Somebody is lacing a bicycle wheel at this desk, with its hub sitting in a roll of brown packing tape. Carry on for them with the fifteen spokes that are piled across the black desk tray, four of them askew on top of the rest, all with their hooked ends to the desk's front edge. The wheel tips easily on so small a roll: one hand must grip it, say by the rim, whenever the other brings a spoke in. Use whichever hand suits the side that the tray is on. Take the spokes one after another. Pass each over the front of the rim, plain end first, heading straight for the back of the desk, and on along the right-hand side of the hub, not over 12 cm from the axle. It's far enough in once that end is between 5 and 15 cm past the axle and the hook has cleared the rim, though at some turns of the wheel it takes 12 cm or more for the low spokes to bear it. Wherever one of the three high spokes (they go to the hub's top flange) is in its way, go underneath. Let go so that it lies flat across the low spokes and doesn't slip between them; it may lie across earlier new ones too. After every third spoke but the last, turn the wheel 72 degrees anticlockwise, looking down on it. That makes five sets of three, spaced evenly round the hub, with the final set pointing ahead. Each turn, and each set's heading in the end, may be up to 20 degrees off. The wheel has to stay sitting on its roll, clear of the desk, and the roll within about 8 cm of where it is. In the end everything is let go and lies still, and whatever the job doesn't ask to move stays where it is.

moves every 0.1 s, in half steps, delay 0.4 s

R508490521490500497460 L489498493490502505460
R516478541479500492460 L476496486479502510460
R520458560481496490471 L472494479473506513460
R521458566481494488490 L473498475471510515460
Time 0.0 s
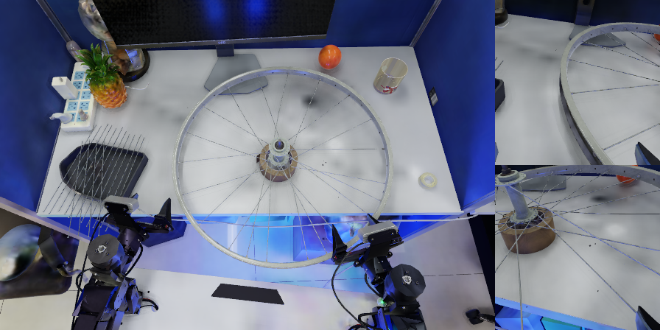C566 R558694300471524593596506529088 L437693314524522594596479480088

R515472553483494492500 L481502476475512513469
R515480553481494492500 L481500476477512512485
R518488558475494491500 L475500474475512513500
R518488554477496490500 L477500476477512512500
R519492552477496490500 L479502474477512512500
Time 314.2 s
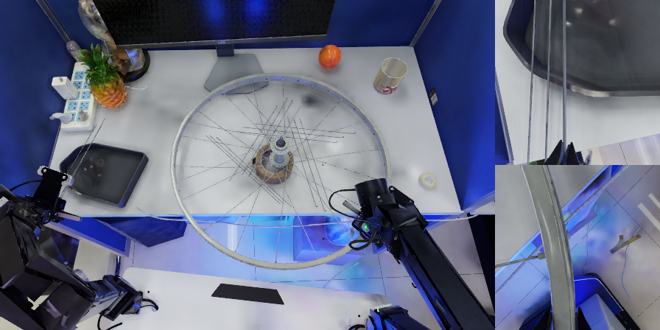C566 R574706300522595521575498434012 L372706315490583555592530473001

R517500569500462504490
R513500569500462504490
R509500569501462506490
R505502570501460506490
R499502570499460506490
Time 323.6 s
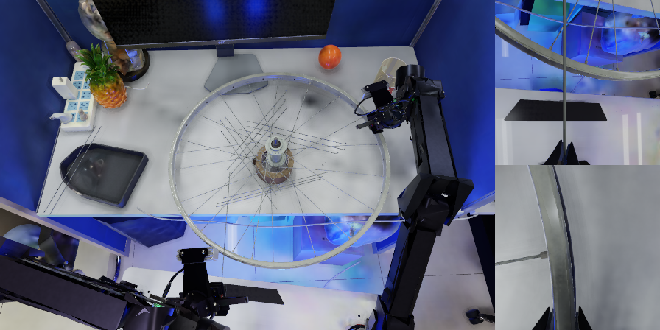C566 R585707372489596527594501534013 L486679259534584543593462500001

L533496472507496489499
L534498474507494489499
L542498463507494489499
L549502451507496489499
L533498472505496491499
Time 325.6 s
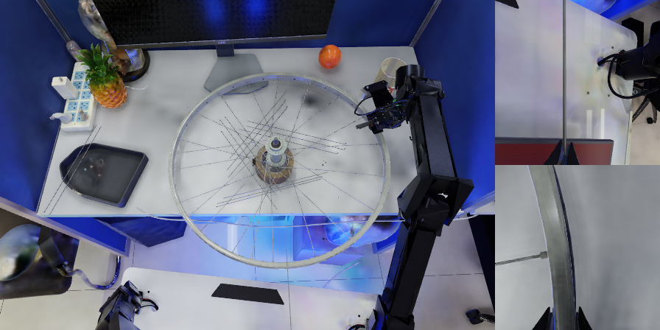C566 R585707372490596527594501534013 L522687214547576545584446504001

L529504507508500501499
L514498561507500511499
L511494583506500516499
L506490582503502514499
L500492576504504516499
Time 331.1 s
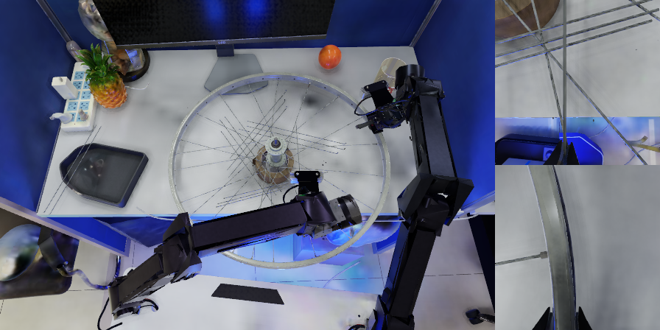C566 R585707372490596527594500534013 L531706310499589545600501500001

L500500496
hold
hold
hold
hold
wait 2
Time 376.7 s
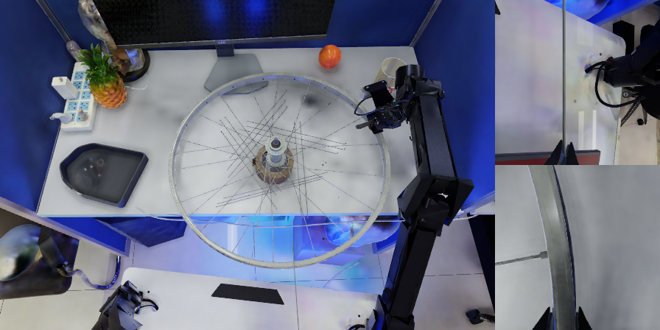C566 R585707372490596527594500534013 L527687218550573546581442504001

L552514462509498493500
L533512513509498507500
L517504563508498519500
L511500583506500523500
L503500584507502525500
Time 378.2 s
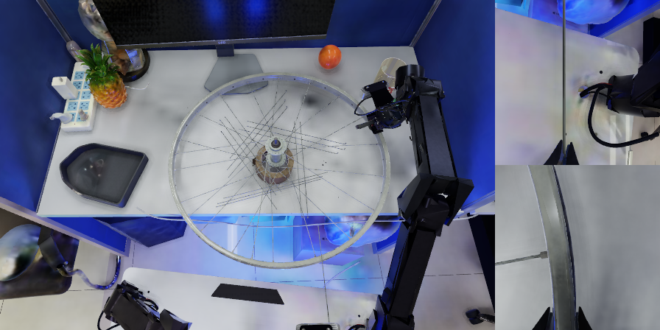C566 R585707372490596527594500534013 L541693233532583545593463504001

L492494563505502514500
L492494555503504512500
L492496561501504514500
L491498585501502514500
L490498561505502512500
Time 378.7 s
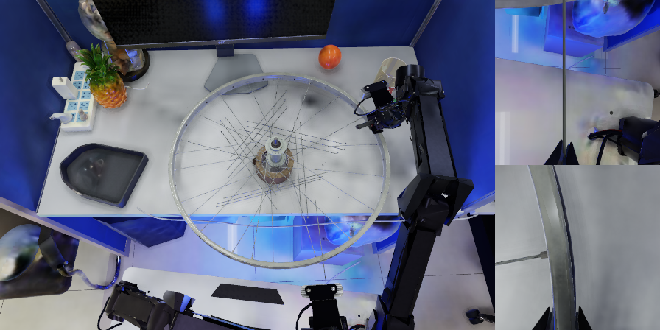C566 R585707372490596527594500534013 L541692248522587544596473505001

L491502553503504512500
L492500561503504512500
L493506583503502514500
L490506559505502512500
L491508551503504512500
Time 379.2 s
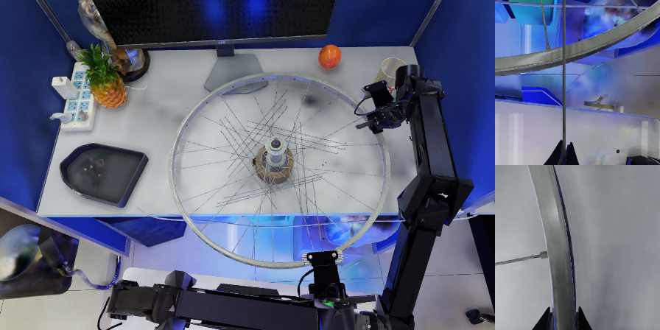C566 R585707372490596527594500534013 L541692261516589542598480504001

L494510561503504512500
L491512583503502512500
L488508560505502510500
L493508551505504508500
L498512559505504506500
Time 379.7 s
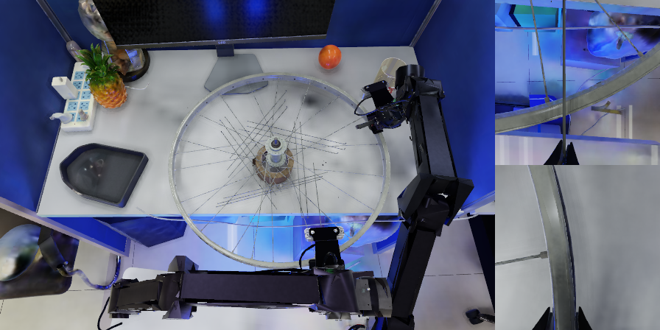C566 R585707372490596527594500534013 L541693274512590541599485502001

L496516581505502506500
L494512561507500505500
L497512553507502505500
L497512553506502503500
L494514563506500503500
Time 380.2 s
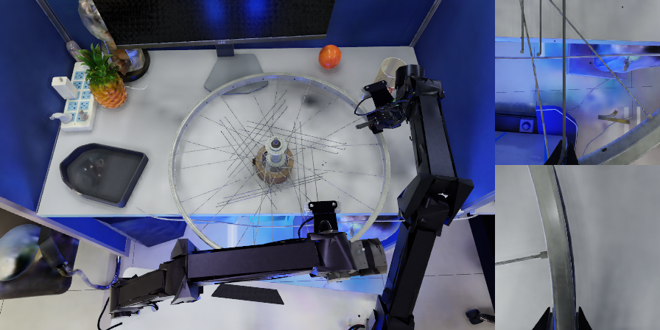C566 R585707372490596527594500534013 L540695289509591541599489502001

L494512557504500504500
L496510537505502506500
L496512524504502504500
L496514523504502504500
L494516523504500504500
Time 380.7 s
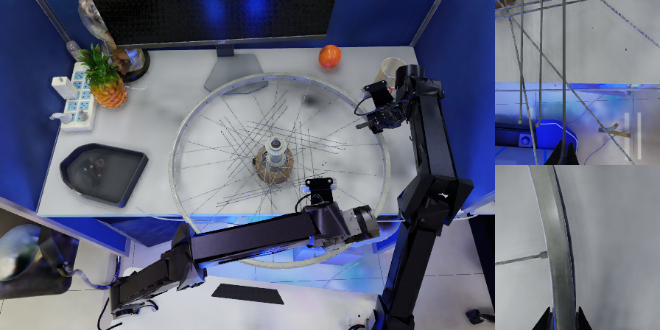C566 R585707372490596527594500534013 L540698303508590542599490503001

L494514523504500504500
L494514519505500506500
L494514517504500504500
L494514519504500504500
L494510519506500503500
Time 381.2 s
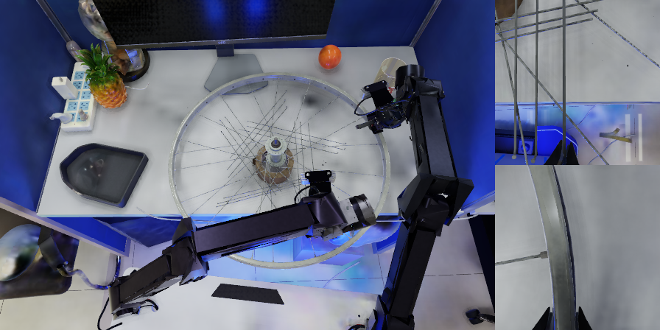C566 R585707372490596527594500534013 L540700307509590543599490502001

L493504515504500504500
L493502509504500504500
L493500507504500504500
L493500507504500504500
L493500507504500504500
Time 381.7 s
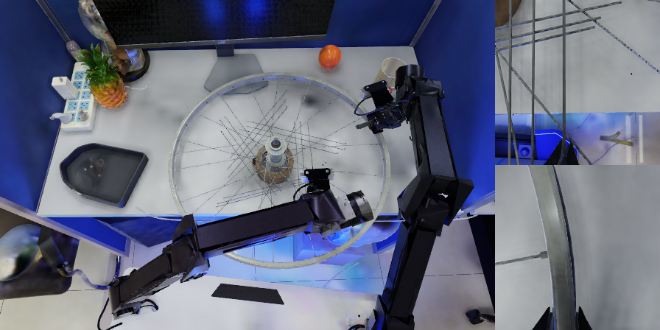C566 R585707372490596527594500534013 L540703310509590543599490501001

L495498507
L497498506
L496498504
hold
hold
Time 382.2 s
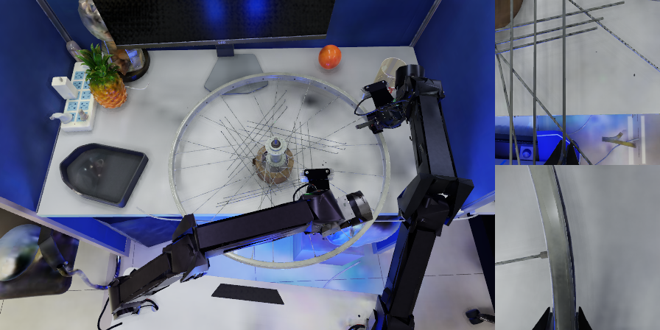C566 R585707372490596527594500534013 L540704310508590544600491501001

hold
hold
hold
hold
hold
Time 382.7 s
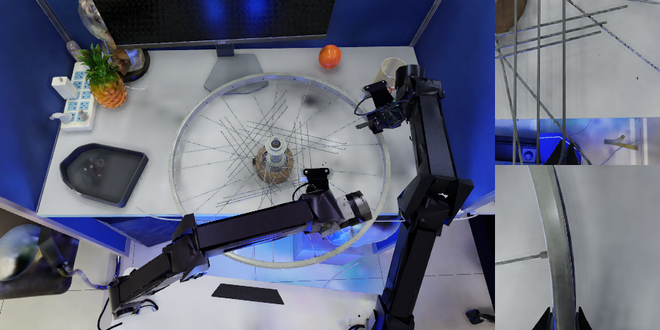C566 R585707372490596527594500534013 L539704311507589545600492501001

L500500500500500500514
L500500500500500500510
L500500500500500500506
hold
hold
hold
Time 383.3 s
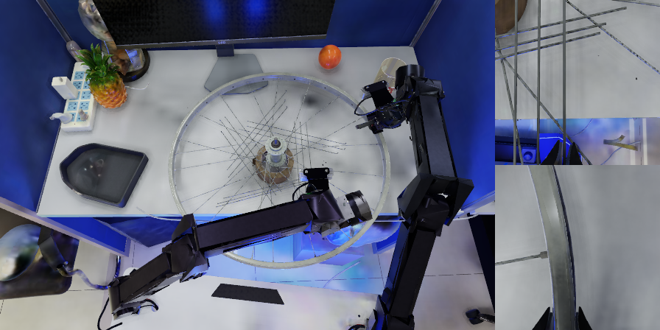C566 R585707372490596527594500534013 L539703311507589545600491501010

L501482494500500498500
L501462486499500494500
L500446482499498490500
L502442476499498488500
L500466482499498492500
L501490490
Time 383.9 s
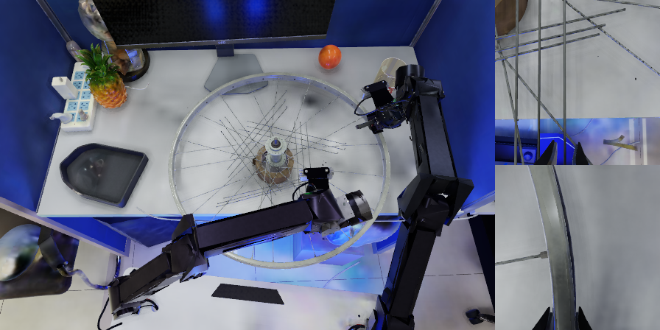C566 R585707372490596527594500534013 L539702311508589545600491501010

L500504496
L500506496
L500506496
L502504498
L502504498
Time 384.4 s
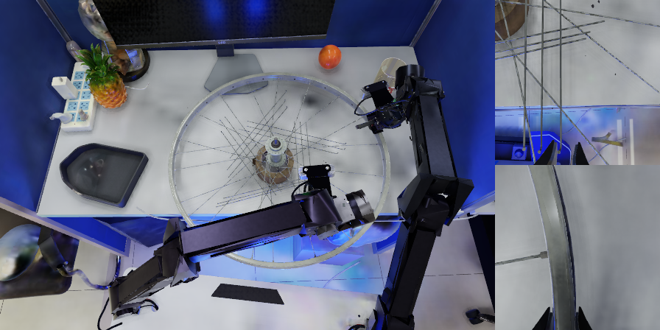C566 R585707372490596527594500534013 L540692308513588546599485501010

L502504498
L500504498
hold
hold
hold
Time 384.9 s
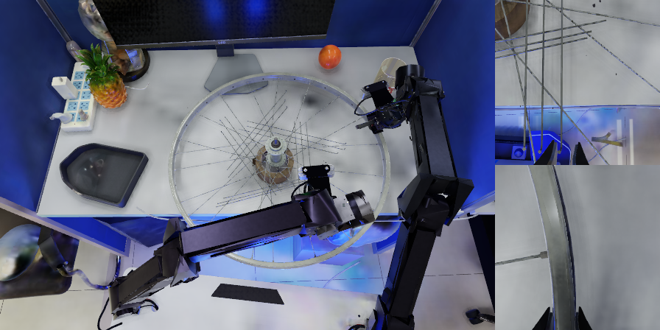C566 R585707372490596527594500534013 L540693308513588546599484502010

R500500500500500500532 L470498497
R500500500500500500532 L441494496
R502484504502502500524 L431480497
R507468509504504498505 L434474503501502494500
R507462507 L436480501
R508462503 L436482499
R510458499 L433482497
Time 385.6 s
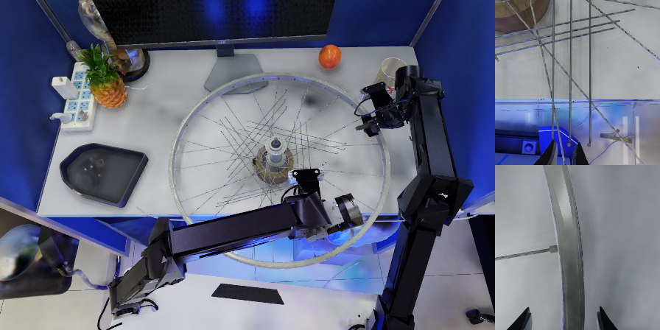C566 R584706371488596525593502536041 L532694306511589544599487502010

R510454497 L436484499
R517460490 L434484499
R521472486 L436486499
R523480488 L443486498
R517488492 L462490500
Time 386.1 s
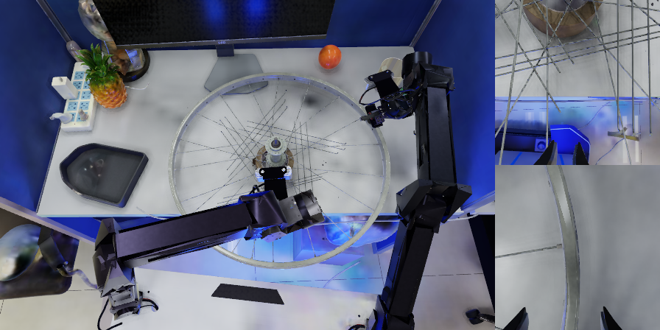C566 R584695372488595528593501536043 L514690305512589544599486502010

R512498497 L470492499
R508504503 L472494501
R507506505 L476494500
R507504507 L480494500
R507504507 L484496500
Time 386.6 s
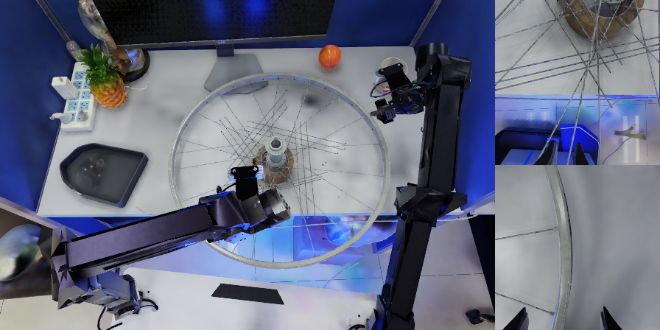C566 R587687369489595528594501535043 L500687305512589544599485502010

R507504507 L486494501
R507504507 L488496501
R507502505 L486496499
R504500504 L488496499
R504498502 L494496501
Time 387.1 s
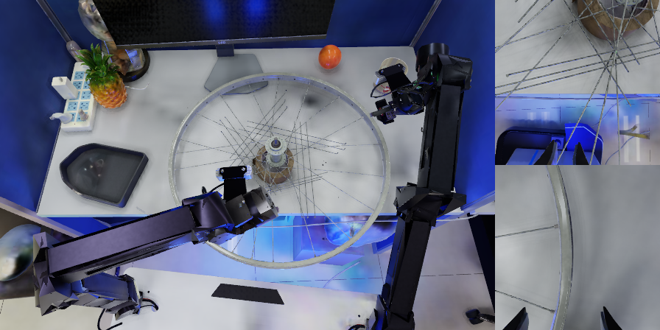C566 R587687369488596527594501535043 L495687304513589544599485502010

hold
hold
hold
hold
hold
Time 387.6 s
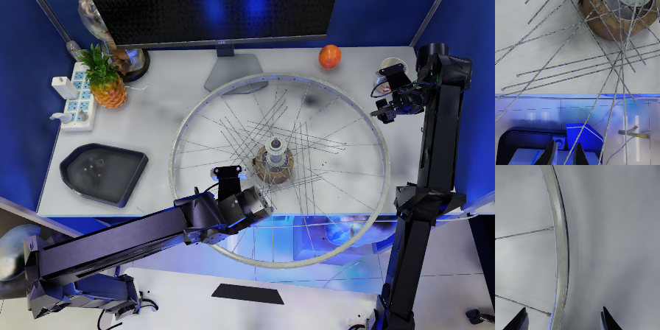C566 R588688370489595528594501535043 L493686304513589544599484502010

hold
hold
hold
hold
hold
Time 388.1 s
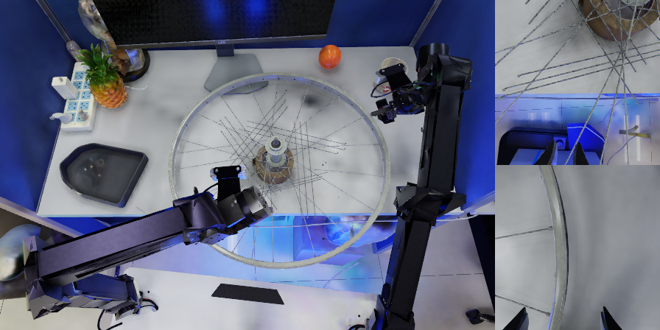C566 R588688370489596528594501534043 L492686304513589544599485501010

hold
hold
hold
hold
hold
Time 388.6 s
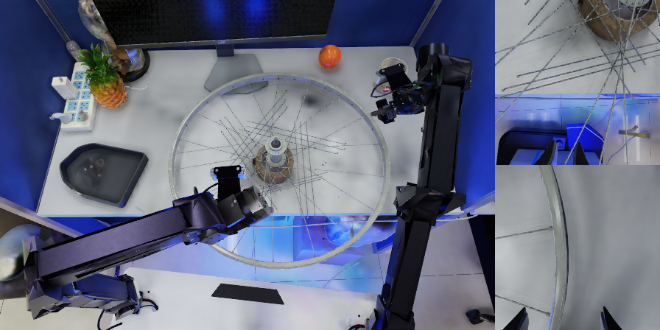C566 R588688370489596528594500534043 L492686304514589545599484501010

hold
hold
hold
hold
hold
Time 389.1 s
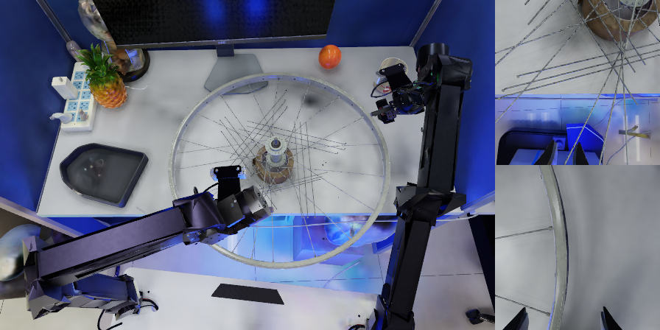C566 R588688370489596528594500534043 L492686304514589545599484501010

done
